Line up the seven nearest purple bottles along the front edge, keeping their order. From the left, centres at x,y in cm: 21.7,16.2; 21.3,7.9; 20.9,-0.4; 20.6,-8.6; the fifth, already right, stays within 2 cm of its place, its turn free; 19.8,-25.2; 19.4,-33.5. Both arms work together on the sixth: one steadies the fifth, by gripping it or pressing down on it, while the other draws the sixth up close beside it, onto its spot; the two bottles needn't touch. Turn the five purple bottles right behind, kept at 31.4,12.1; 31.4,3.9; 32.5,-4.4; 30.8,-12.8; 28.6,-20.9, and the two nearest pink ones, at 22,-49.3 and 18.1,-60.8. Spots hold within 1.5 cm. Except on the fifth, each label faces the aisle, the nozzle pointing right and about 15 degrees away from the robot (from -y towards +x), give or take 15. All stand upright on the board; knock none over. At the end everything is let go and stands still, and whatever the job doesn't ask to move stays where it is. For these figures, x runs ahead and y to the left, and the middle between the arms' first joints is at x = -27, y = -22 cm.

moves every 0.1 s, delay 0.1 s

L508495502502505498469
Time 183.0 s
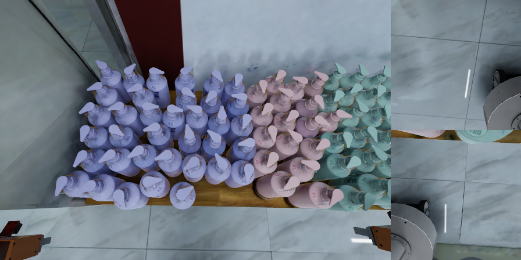C569 R618632231496600502600504502084e693525203 L389648225497600496600503504084e391644179

R500498503 L518492503504511497468
R500498503 L537482507503521498487
R500499502 L553473511500530499500
L557471515503533499500
L558472518507533498500
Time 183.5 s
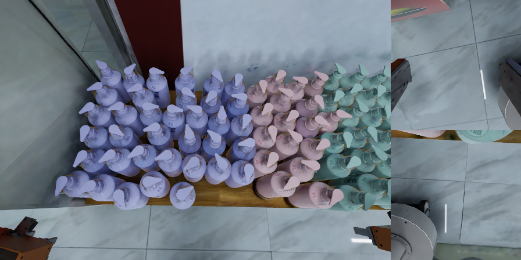C569 R618632231496600502600504502084e693525203 L406638229500600502595501469054e398640189

L559477518502533500500
L560479519497533502500e526474535
L560483523496533502500e520472535
L559486526496533502500
L558492528498532501500
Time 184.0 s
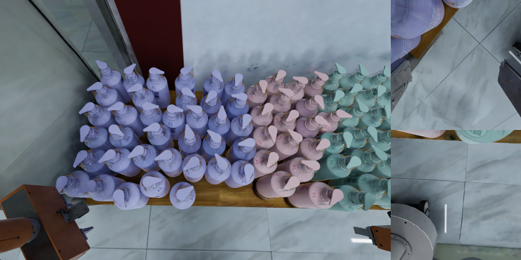C569 R618632231496600502600504502084e693525203 L439626243500600501554501416054e411625209

L558498530499532500500
L555501534499532500500
L554503537500532500500e509466527
L539503527500523500500e507474519
L523503516499514500500
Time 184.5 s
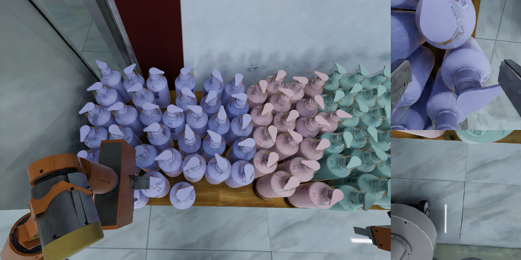C569 R618632231496600502600504502084e693525203 L465625260500600501503501400054e417611221

L511503507500507500500
L504502500
L502503498
L502503498
L503503498
L502503498
L501502499
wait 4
L502516499500501500500
L503533497499502500500
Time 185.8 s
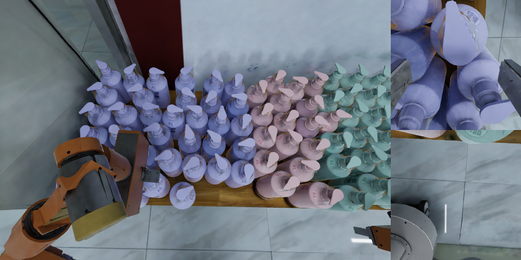C569 R618632231496600502600504502084e693525203 L469627264500600501494501400054e418608223

L501535497
L500532499
L499524500
L499517500
L500510500500501500471
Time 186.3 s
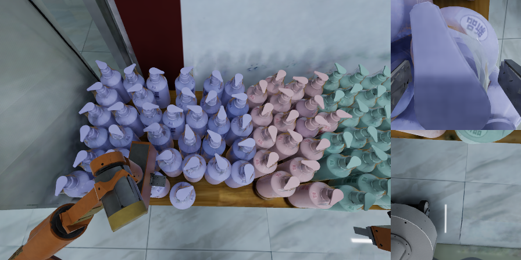C569 R618632231496600502600504502084e693525203 L470642263501600500492500400054e415615218

L500506500501501500471
L499503500500500500490
L499501500500500500493
L500501500500500500493
L500501500500499500493
L501494502500497500490
L502488504500495500490
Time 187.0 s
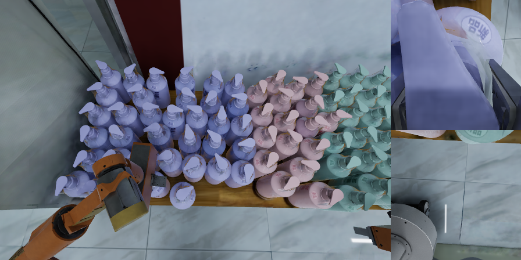C569 R618632231496600502600504502084e693525203 L470644263501600500492500400032e415616217

L506492489500492500504
L510495474500490500500
L507504482500492500490
L502508496500495500490
L499507499500497500521
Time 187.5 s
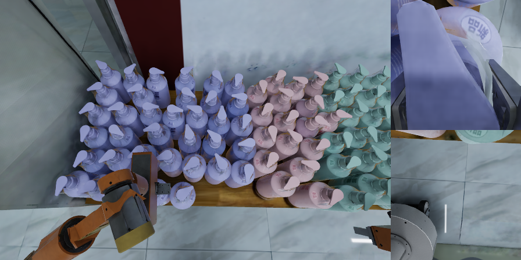C569 R618632231496600502600504502084e693525203 L473643257500600500506500400032e419618215

L498506497500499500521
L498504498500500500508
L499502499
hold
hold
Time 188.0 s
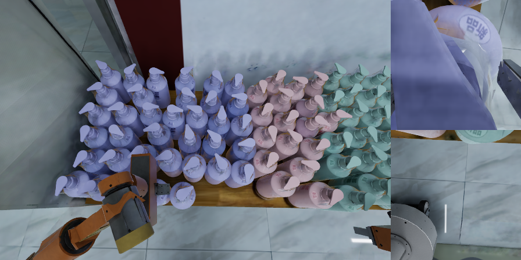C569 R618632231496600502600504502084e693525203 L472644256500600500507500400053e418619214

L500490500
L500481500
L500474501500510500500
L500470501500520500500
L478472500501532500500
L456476498501543500500
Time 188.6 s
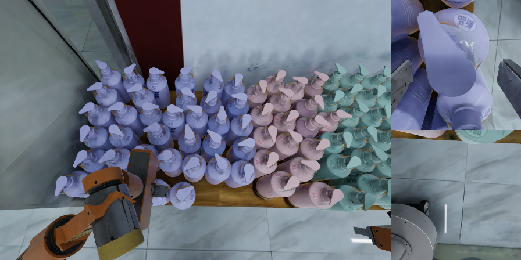C569 R618632231496600502600504502084e693525203 L471633256500600500484500401053e417614218

L448491497500535500500
L448505498500524500500
L471506498500512500500
L492502499
L500500500
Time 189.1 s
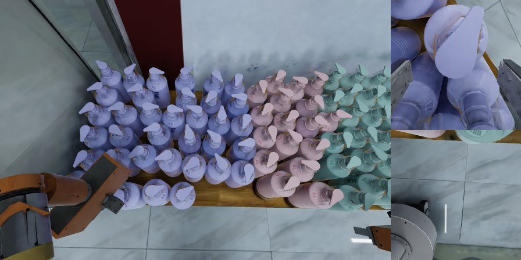C569 R618632231496600502600504502084e693525203 L450630254500600501441501419053e397614220

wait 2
L500508500
L501516499500501500500
L501523499
L500527500
L499523499
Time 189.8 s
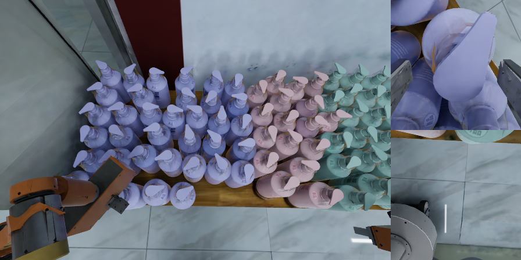C569 R618632231496600502600504502084e693525203 L451639254501600501440501420053e395616217

L499517499
L499511500500501500472
L500505500500501500472
L500502500500500500490
L500501500500500500494
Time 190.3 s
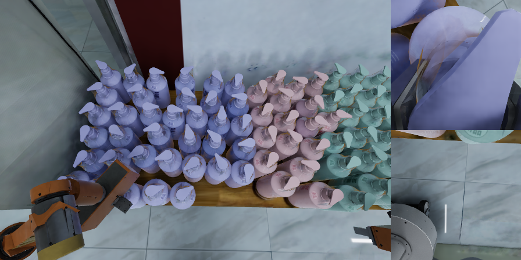C569 R618632231496600502600504502084e693525203 L451643254501600501440501420031e394619215

L500501500500500500494
L500501500500500500494
L501494502500493500504
L502488504500485500500
L502492503500470500500
L502496503500457500500
L504499503500455500500
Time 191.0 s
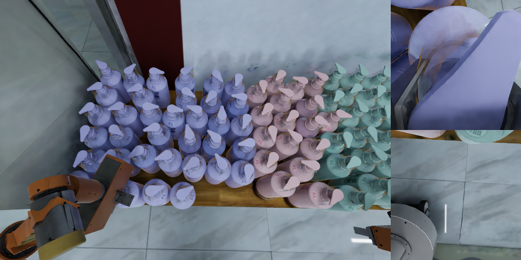C569 R618632231496600502600504502084e693525203 L451641255500600500472500404031e398620214

L505499504500455500500
L504499503500454500500
L504500503500455500500
L503504501500468499500
L501507500500481499500
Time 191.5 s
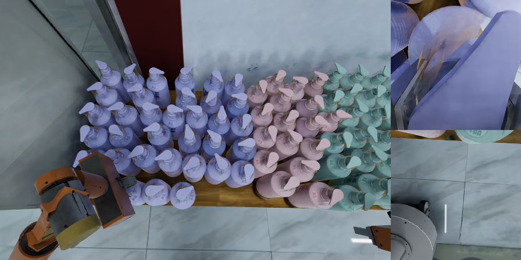C569 R618632231496600502600504502084e693525203 L452642257500600500554501416031e410624210

L499508498500491500522
L499507496500498500522
L499504497500500500507
hold
hold
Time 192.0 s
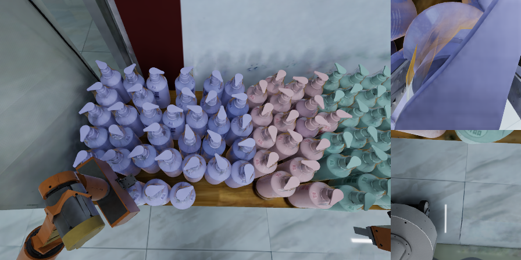C569 R618632231496600502600504502084e693525203 L452644256500600500564500423053e412627208

hold
L500490500
L500481500
L501474501500506500500
L501470501500512500500
L479472505500519500500
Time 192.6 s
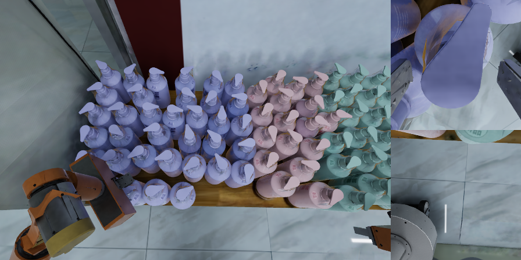C569 R618632231496600502600504502084e693525203 L452636256500600500559500419053e411623211

L457477510500524500500
L449491512500519500500
L449504512500514500500
L470504506500507500500
L491501501
